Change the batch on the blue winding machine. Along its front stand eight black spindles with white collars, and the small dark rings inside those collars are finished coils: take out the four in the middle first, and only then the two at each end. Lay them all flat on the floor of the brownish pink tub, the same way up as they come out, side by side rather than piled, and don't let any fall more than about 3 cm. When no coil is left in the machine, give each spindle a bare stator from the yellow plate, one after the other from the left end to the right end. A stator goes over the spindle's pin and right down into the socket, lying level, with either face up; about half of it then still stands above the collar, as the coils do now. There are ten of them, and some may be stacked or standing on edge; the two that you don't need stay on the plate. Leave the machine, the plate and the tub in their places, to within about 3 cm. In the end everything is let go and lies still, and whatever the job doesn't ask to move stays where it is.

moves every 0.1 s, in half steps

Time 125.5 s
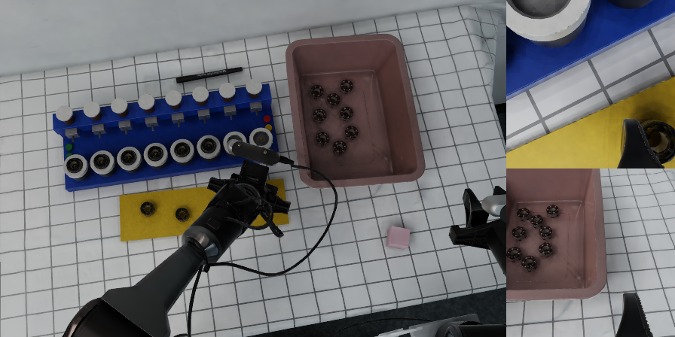C573 R584682296496555583600499506037 L503732310516591537594497466034

L502494500
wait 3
L498506498498500502500
L497514495495500503500
L495520493495500503500
L495526493493498505500
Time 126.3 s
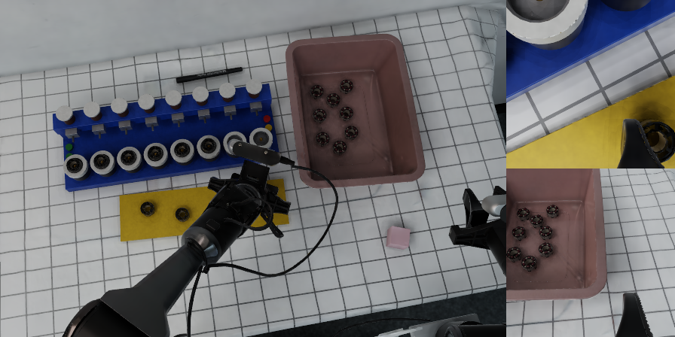C573 R584682296496555583600499506037 L503731310517591538594498465034

L495526493493498505500
L495524493493498505500
L497518495
L497514495
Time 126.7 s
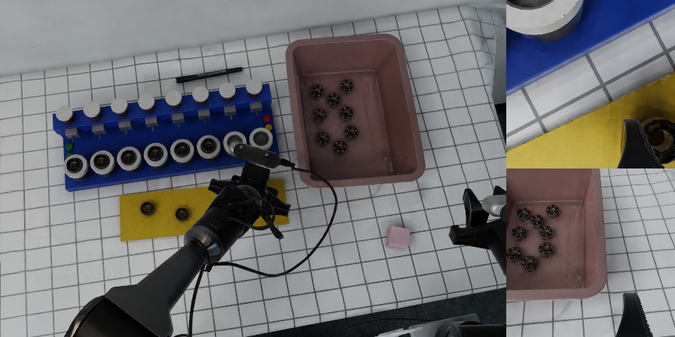C573 R584682296496555583600499506037 L503734310515592536593498464034

L496510497
L496510497
L496510497
L496510497
L496506499
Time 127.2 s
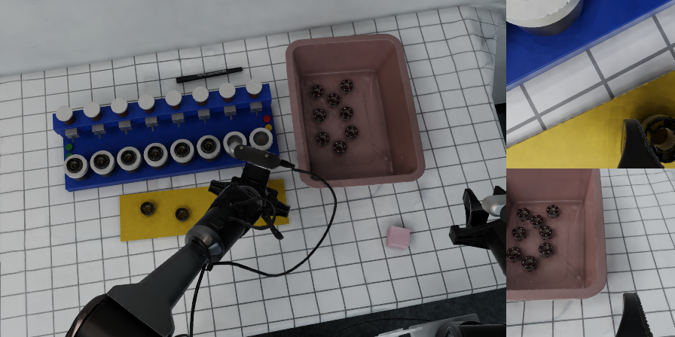C573 R584682296496555583600499506037 L503735309514593535594499465034

hold
hold
hold
hold
hold
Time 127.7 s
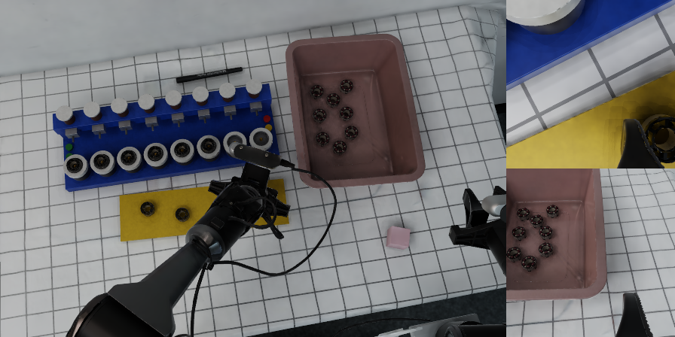C573 R584682296496555583600499506037 L503735309514593535594499465034

L500500500500500498479
L500500500500500498479
L500500500500500500489
L500500500500500500490
L498500500500500500490
L500482500
L500464500
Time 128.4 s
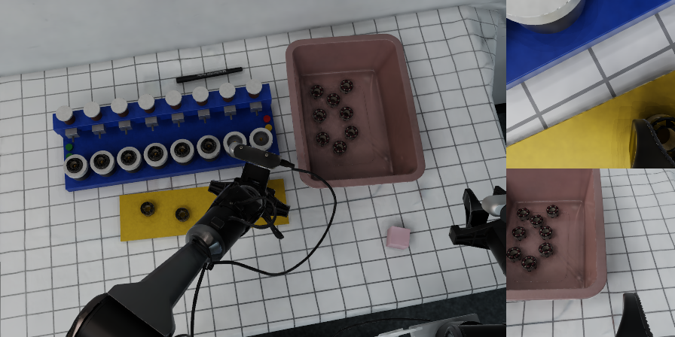C573 R584682296496555583600499506037 L503734309513593534594499465024

L497418504
L499376506
L480380549502502498490
L463402589
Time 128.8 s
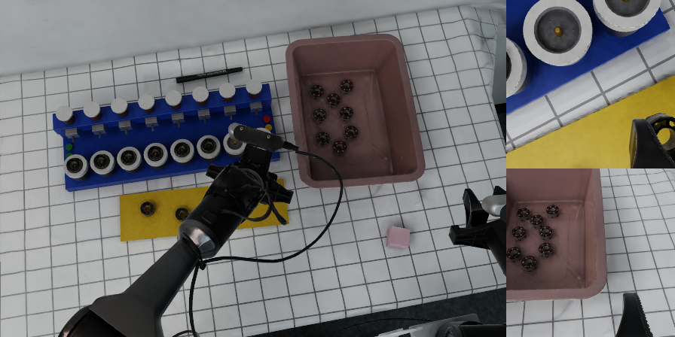C573 R584682296496555583600499506037 L502717314514592536593499465024

L446450612500504500490
L442488611496506501490
L462522572496506501490
L481536535496504501490
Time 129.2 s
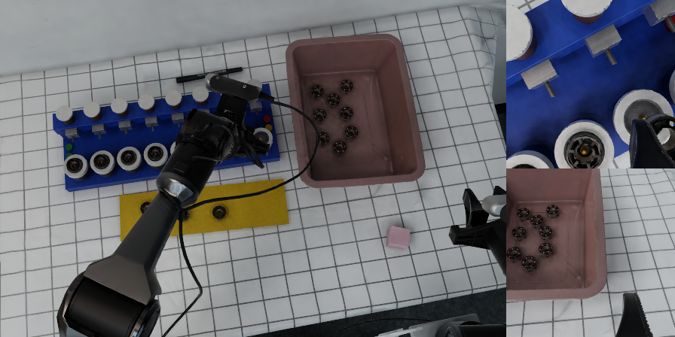C573 R584682296496555583600499506037 L493716331514593535593500463024

L496524509
L505508505
L505496505
L505494505
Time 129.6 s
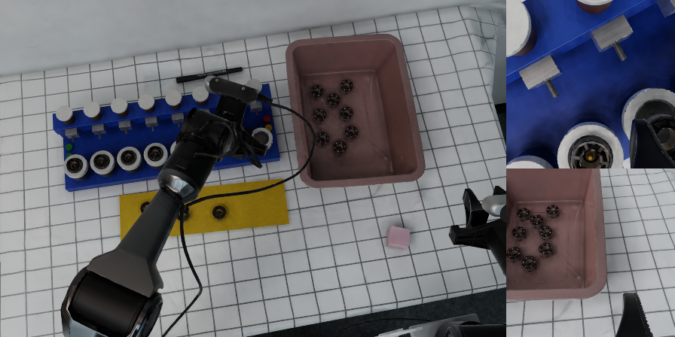C573 R584682296496555583600499506037 L493719331513593533593500463024

L505494505
L505494505
L505494505
L503494505
L502496502
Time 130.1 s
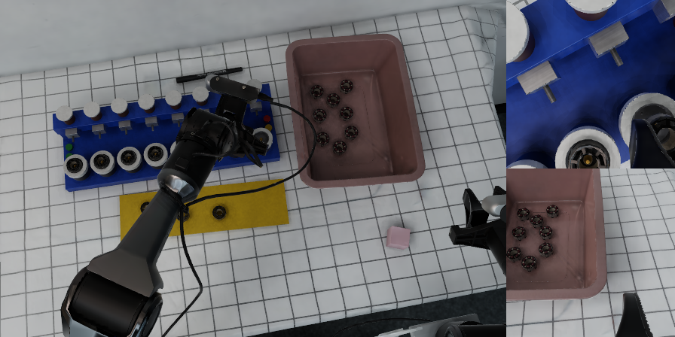C573 R584682296496555583600499506037 L493718332515593534593499463024

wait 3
L500508500498500500490
L498516500496500501490
L498522500
L498524498493500503490
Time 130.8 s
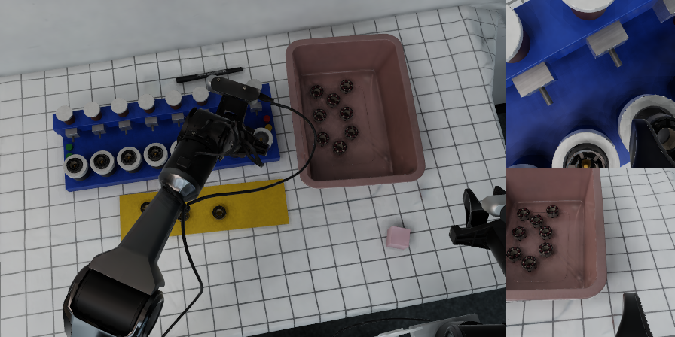C573 R584682296496555583600499506037 L494720332515593533593499463024

L498522498
L498518500
L498514500
L500510500
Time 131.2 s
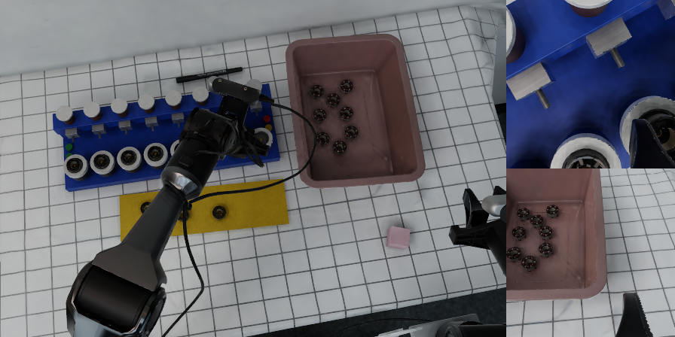C573 R584682296496555583600499506037 L494721332514594532593499463024

L498510500
L498510498
L498508498
L498506498
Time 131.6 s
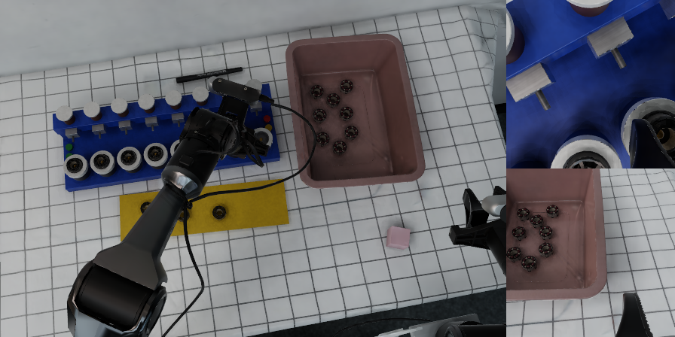C573 R584682296496555583600499506037 L494722332514594532593499463024

L496506497
L498504498
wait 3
L498502498498500500514
L498500498498500500510
L497488493498500500505
